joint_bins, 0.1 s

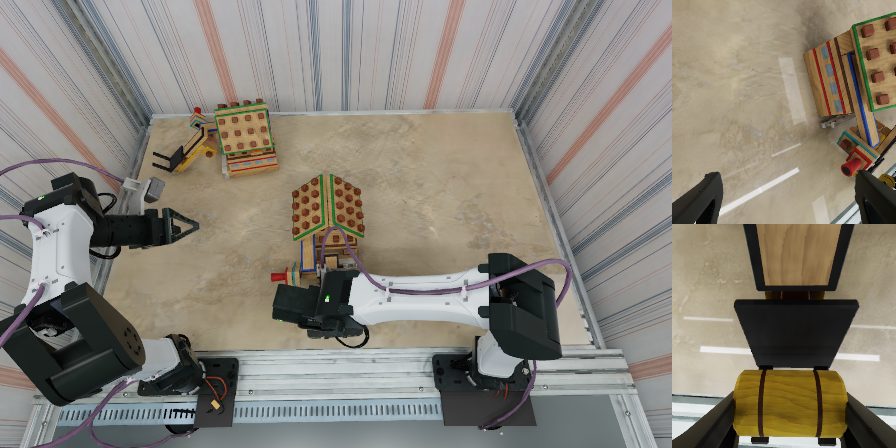R joints 79 99 70 -57 10 76, 94 3 73, 19 3 -98, 4 -100 -2, 47. L joints 28 78 62 -72 48 32, 258 303 183, 38 -63 -67, -21 -77 61, 69. Camera -113 -6 845, 49 0 -87, -2 -100 -1

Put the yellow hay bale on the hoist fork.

128 128 128 129 128 128 9 128 128 128 128 128 128 196
